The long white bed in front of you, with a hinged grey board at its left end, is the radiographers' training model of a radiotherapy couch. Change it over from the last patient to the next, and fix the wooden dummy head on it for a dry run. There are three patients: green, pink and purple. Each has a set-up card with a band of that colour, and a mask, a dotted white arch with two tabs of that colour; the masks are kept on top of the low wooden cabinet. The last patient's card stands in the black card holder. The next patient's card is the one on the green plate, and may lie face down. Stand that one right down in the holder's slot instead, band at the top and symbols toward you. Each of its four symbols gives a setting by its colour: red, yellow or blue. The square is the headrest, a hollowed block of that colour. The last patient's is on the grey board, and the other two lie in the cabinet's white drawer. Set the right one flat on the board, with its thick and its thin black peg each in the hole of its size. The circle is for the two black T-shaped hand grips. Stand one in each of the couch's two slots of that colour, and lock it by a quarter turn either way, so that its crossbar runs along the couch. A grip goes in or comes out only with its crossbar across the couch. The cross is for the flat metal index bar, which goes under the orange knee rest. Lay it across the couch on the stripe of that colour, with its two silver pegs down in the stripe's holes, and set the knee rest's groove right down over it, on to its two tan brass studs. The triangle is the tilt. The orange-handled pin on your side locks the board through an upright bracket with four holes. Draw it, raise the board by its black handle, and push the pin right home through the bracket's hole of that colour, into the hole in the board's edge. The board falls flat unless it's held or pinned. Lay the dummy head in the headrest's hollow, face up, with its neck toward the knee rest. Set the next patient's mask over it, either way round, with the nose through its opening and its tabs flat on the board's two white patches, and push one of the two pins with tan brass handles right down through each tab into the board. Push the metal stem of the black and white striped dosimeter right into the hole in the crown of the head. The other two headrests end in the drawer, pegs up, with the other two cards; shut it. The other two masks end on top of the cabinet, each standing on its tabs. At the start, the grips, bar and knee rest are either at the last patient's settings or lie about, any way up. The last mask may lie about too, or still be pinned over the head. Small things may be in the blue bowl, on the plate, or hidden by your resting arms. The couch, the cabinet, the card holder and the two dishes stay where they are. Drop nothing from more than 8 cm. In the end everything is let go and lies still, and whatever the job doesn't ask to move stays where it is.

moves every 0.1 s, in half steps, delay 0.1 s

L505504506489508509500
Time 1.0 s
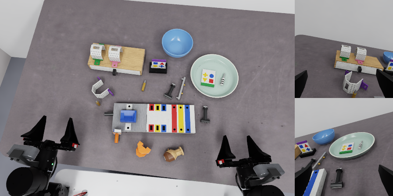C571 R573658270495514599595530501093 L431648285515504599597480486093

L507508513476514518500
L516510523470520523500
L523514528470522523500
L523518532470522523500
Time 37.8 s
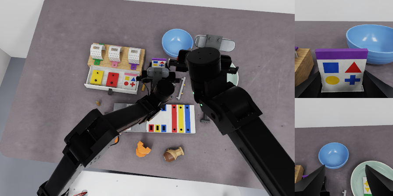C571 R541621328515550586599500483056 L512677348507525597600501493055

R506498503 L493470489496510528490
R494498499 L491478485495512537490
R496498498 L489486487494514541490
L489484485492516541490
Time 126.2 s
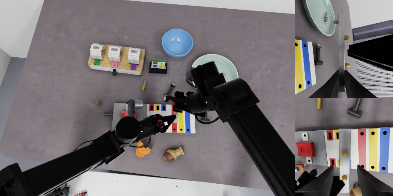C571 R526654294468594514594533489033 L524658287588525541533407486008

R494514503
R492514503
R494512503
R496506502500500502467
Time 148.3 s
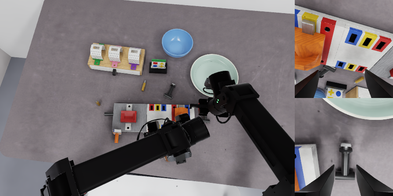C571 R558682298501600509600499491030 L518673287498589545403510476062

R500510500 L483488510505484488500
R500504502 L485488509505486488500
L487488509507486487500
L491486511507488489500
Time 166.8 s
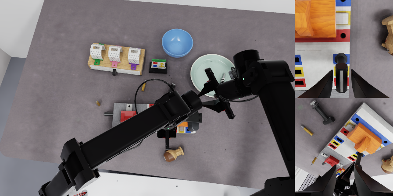C571 R542656301445584498549531419026 L516675282501600497496497400025

R476540546511478467500 L472446496
R476540548511478465500 L439464489498502502500
R478540544511478467500 L425480493
R481540540511478467500 L428490498
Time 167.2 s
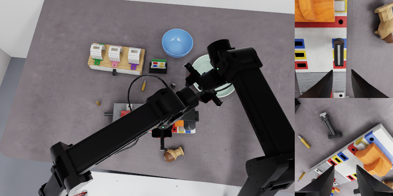C571 R535664312465594498568524430030 L507667281500600497497497400025

R492526527508486477500 L454496500
R492528527508486477500 L457506496
R485532533510482473500 L447514487
R490530527508486475500 L457510492
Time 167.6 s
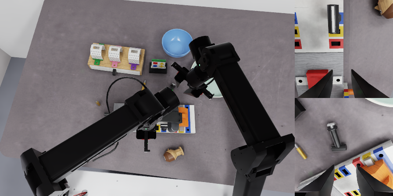C571 R531670318479598500577517439030 L496669279500600496497496400025

R488530521506484475500 L486498499
R490530527508484473500 L502496502
R498528522506486477500 L502494500
R497526510506486479500 L500494500
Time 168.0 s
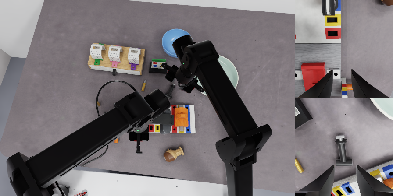C571 R528675321490599502584509446030 L494669279501600497497497400025

R499522510506488479500 L500494500
R497522514508488479500 L500494500
R499522510507490483500
R503512510505494488500
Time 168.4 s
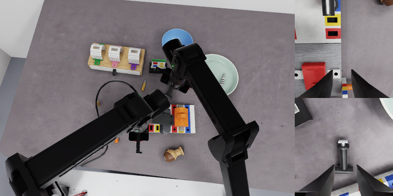C571 R526679322500600504588502453030 L494669279501600498496498400025

R503512510503498492500
R505516506501498494500
R502518502
R500518504
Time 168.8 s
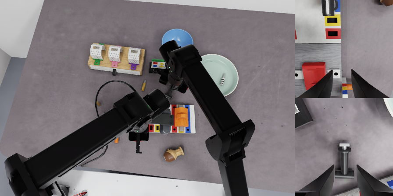C571 R526681323503600505589499455030 L494669279502600498496498400025

R500508504
R503502506
R504500504
R505498506
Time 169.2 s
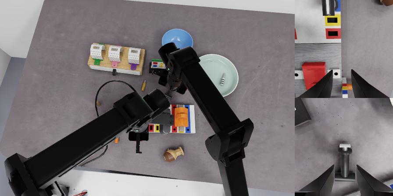C571 R526683323503600504589499455030 L494669279502600498496498400025

R505498506
R505496506
R502498504
hold
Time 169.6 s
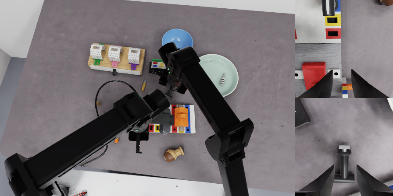C571 R526683323504600505589498455030 L494669279502600498496498400025

hold
hold
hold
R500508500
R500518500
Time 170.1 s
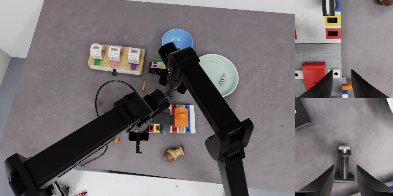C571 R526684323505600506589498455030 L494669279502600498496498400025

R498520500
R498518502502500498500
R498516502
R500516500
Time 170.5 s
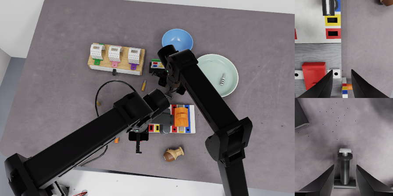C571 R526687324505600506590498456030 L494669279502600498496498400025

R500518500
R500514500
R500506502502500500470
R500502500500500500470
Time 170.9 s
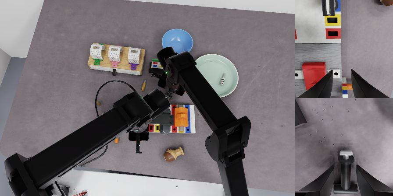C571 R526689324506600507590498456016 L494669279502600498496498400025

R500500500500500500485
R500500500500500500489
R500500498500500500489
R500500498500500500489
hold
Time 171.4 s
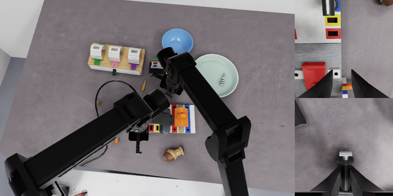C571 R526689324506600507590498456013 L494669279502600498496498400025

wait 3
R500484500 L503492506505496486500
R500468500 L505484512509492471500
R500460496493510511490 L514472523513490461500
R499462488486518521490 L521468528515490461500
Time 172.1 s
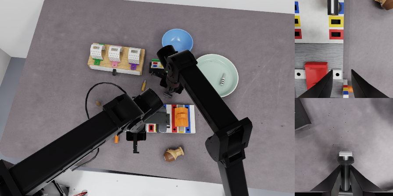C571 R525685324505600508589499455013 L494667280513599501499502400025

R496466478478524528490 L521466532515490461526
R500466474476526528490 L521462532515490461526
R495466470477526530490 L523460534512490459513
R493466468479524530490 L525458534512490459500
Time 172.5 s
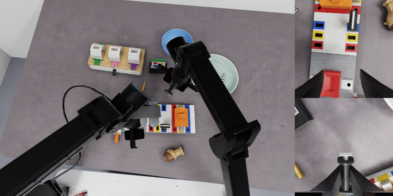C571 R526678322489599498581508443013 L496660285536592512506510401049

R489458467481524532490 L527458536512490459500
R491456467481526532490 L529458538514490459500
R491458467479526532490 L529460538514490459500
R491460467479526532490 L529458538514490459500
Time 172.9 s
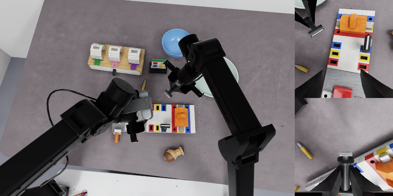C571 R525670316470595491569516430013 L500654291557579522516515402050

R491462467479526532490 L533462535514490459500
R491464471483524530490 L533466533515490461500
R491474485490516521490 L524474524510494473500
R489478487490514519490 L522480518510494475500
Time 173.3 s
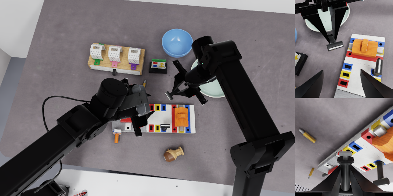C571 R525663311451586487554518418012 L505648297573561531525518405050

R491480485488514521490 L523488514510492473500
R493478485488514521490 L523490514508492475500
R495482490491512517490 L521484512506496479500
R495486492493510515490 L517488511505498488500
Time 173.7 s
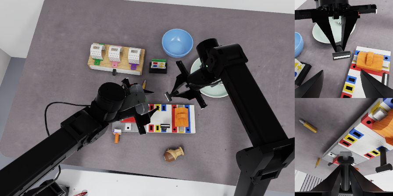C571 R524661308443581486546518413013 L508648299578551536531519407050

R495488494491512515490 L517498507501498494500
R493486493489512517490 L519504506
R493486493489512517490 L519504508
R493488495493510515490 L513500509
